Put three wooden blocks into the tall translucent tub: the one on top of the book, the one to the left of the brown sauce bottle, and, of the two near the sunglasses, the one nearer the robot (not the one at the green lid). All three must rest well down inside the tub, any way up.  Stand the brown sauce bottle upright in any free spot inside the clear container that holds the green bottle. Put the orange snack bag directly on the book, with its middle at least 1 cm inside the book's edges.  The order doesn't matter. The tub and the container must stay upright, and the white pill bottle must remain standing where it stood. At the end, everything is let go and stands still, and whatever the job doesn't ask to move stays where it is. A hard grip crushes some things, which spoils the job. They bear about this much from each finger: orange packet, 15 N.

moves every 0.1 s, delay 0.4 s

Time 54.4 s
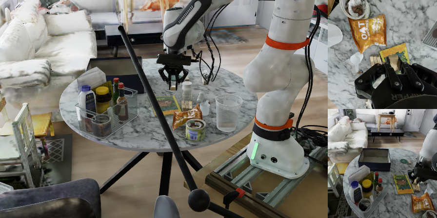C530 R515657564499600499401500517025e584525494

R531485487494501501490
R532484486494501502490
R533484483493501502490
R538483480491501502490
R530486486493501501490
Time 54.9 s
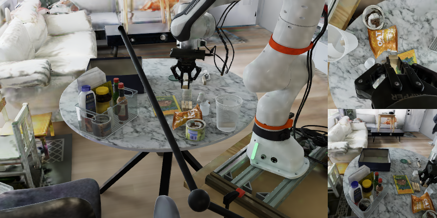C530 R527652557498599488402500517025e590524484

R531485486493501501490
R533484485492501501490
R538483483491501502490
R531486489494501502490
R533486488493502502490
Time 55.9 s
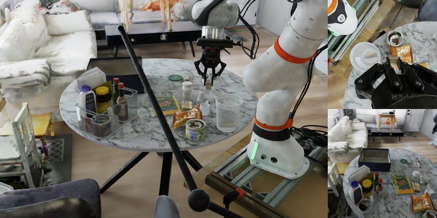C530 R550642543493593465401499517025e600525469

R537495491493501498490
R536496494494501497490
R532497496495501497490
R527498499496501496490
R523501501497501496490
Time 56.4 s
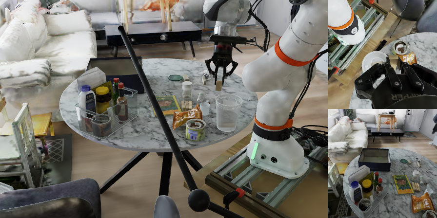C530 R560639536488588454402496518025e602526465

R521504502498500496490
R520507503497500496490
R520508504497500496490
R520509505496501495490
R520509505496501495490
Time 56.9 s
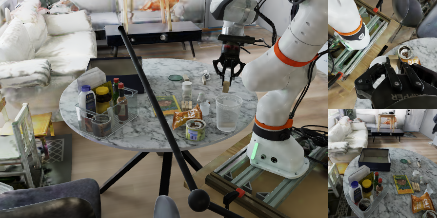C530 R566638532486584448402496519025e603526465

R518507507497501495490
R516505507498500495490
R515503508500500495490
R514501509500500495490
R514501509501500495490
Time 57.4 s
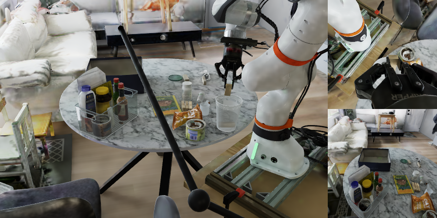C530 R568640530486582445402495519025e603526466

R514501509501501495490
R511500509500501496490
R507500508500501497490
R503499506
R500499504
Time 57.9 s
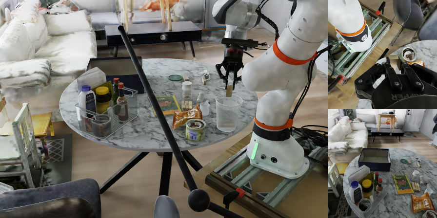C530 R569641530487582444402496518025e602525468

R499499502
hold
hold
hold
hold
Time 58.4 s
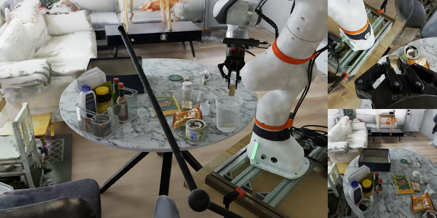C530 R572641533489582444402499519025e602525469

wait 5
R498512499
R497524500
R496538501
R495547501
R494546500
R493541500
R493535500
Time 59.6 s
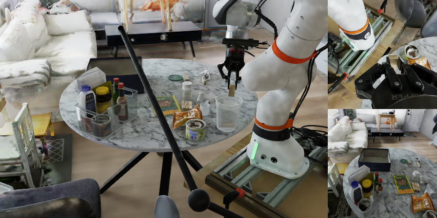C530 R572643533489582444402500519025e601525471

R492529501
R492525500501501503490
R492521500501501503490
R492517499501501503490
R492515499501501504490
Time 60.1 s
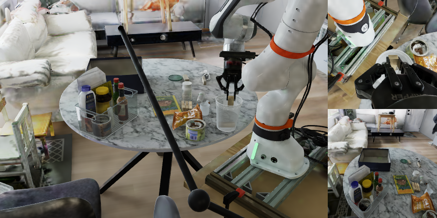C530 R572656533492582443402503518025e599523481

R493515499502500504490
R493516499502500504490
R493517499502501504490
R493515498501501504514
R493512498501501503506
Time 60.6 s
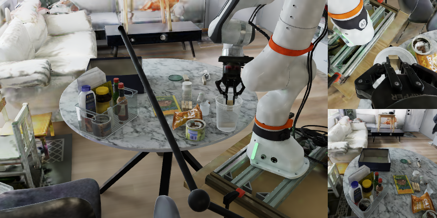C530 R572660533492581443402503519025e597523487

R494510498501501503506
R493508499502501503505
R493507499502501503500
R493507499502501503500
R495506498501500503500
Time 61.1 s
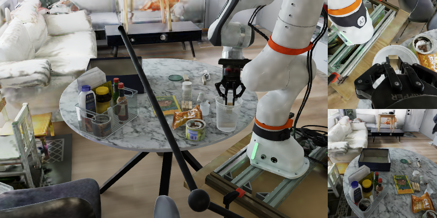C530 R571663533492581443402503519029e596523489

R498505498
R499503499
hold
hold
hold
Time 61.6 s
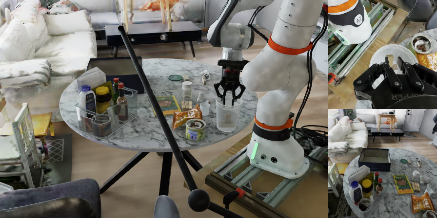C530 R570664533490582444402501519032e596523489

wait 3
R501486504501500500500
R502473507502500500500
R502454520505499500500
R503438531507499499500
R505445541509499498506
R507459546510499496506
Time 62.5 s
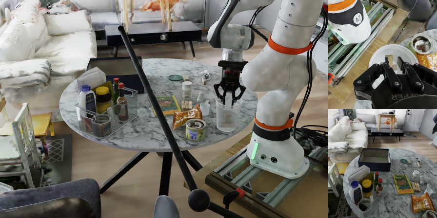C530 R570665533489582444402499519032e596523489

R509474547509499496500
R510485535505499495500
R510492538505499495500
R509497543506499495500
R507500551507499495500
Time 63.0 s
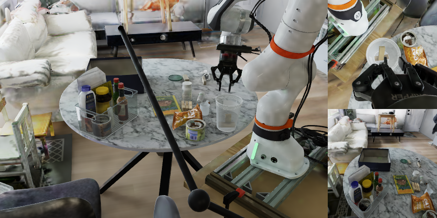C530 R567650546488588454401495516037e599523481

R507501543505500495500
R507501545506499495500
R507501548506499495500
R506500553508498495500
R507500544506499496500
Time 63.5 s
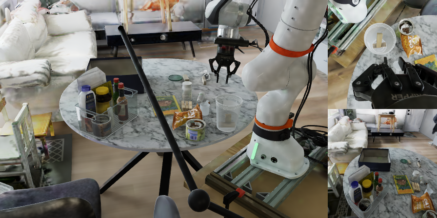C530 R566647560489592462401494514037e598523485

R506501545506498496500
R506501547507498496500
R506501553508498496500
R506501544506498496500
R506501545506498496500
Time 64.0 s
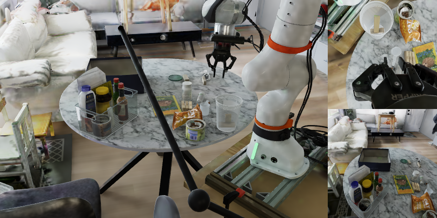C530 R564647575491595471401494512037e595523493

R506501548507497496500
R506501554508497496500
R507501544506497496500
R506502546506497496500
R506502549507497496500
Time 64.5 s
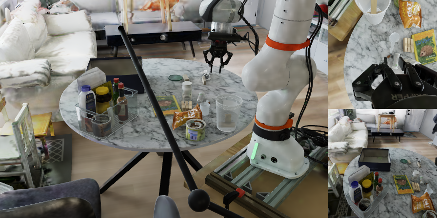C530 R563647589492598480401494511037e593524500

R506502554508497496500
R507502545506498496500
R507503546507498496500
R507503549508497496500
R507502554509497496500
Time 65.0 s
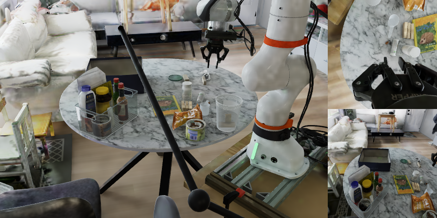C530 R561647605493599490401494508037e591526507

R508502545506498496500
R508505547507498496500
R508508550508497496500
R507511554510497496500
R508511545507497496500
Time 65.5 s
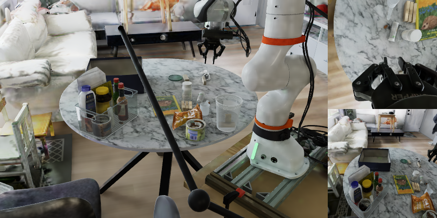C530 R560647620494600501400494505037e589529515

R508519542508497495500
R508525542510497495500
R507531544512497495500
R507527534509498496500
R507532527508498496500
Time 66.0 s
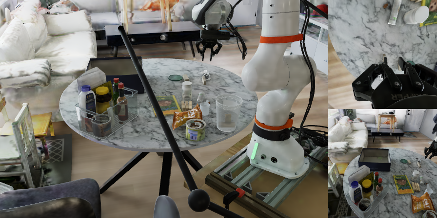C530 R558649635495599511400494503037e587533523

R507533522508498496500
R506533519508498496500
R506532514507499496500
R506527510505500497500
R507522506504500497500
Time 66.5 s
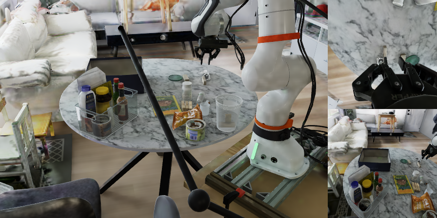C530 R558659646496597523400496499037e585538531

R507517504503500497500
R508514502503500497500
R507513501503500497500
R507512500502500497500
R507513500502500497500
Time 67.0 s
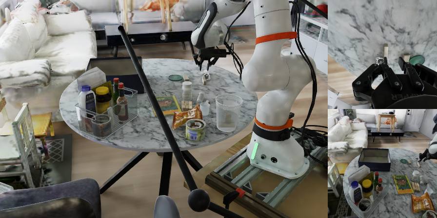C530 R558669650496595530400497497037e583543537

R507512500502500497500
R507510500502500497500
R507507499
R507505499
R507503499
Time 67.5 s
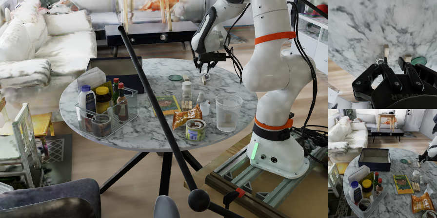C530 R558673651496594533400497496037e582545539

R507502500
R507503500
R506503499
R504502499
R502501499
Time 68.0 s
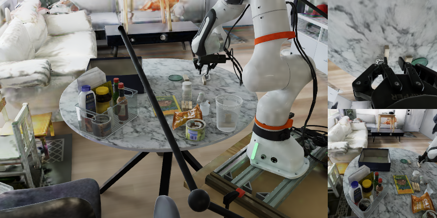C530 R558674651497594534400498496037e581545540

hold
hold
hold
R500508502
R501517504500501500500
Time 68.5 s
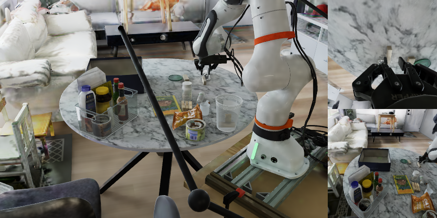C530 R560675650499594534400500496037e581546540

R502524506
R502526508
R501524510500501500500
R499516511
R498512511
R498509511
R498509510
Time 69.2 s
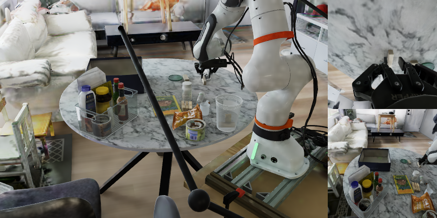C530 R561681650499594534400500497037e580548542

R499508509
R499508509
R499509509
R499509509
R499507509
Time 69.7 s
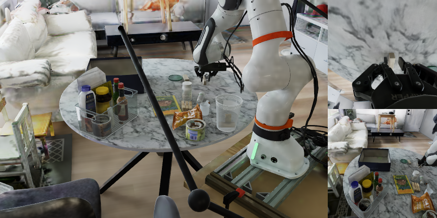C530 R561686651499594534400500497037e579551545

R499504508
R499502508
R499501507
R499500507
R499501507
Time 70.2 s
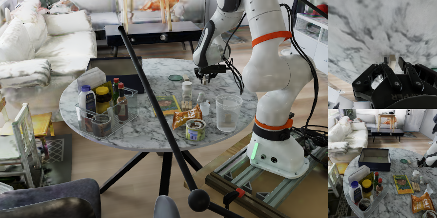C530 R561688651499594534400500497037e579553547

R499501506500501501467
R500501504499501501467
R500501502499501501470
R501501500499501501479
R501500499499501500488
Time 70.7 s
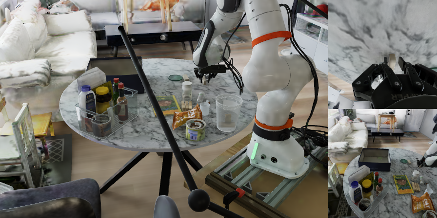C530 R561688653499594535400500497036e579554547

R500500498499500500489
R499500497499500500489
R499500497
R499500497
R499500497
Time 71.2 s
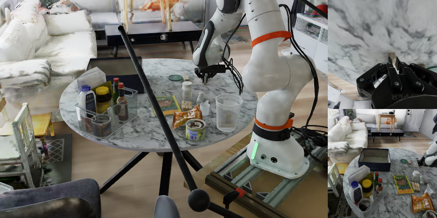C530 R561689654499594535400500498016e579555548

R499500497
R499500498
R499500498
R499500498
R499500498
R499500498
R499500498
R500500498
R500500498
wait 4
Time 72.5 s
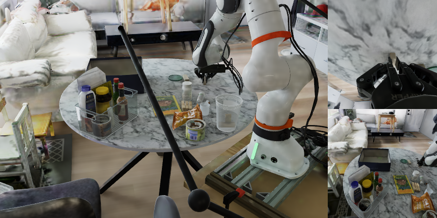C530 R561689654499594535400500498016e579555548

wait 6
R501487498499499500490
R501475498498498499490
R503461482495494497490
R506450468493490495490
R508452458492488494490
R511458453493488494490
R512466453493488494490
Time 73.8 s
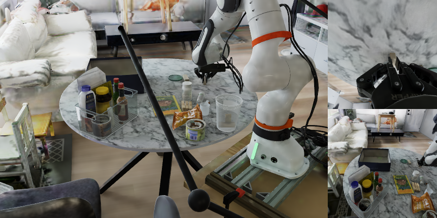C530 R560687652500595532400501496016e579552546

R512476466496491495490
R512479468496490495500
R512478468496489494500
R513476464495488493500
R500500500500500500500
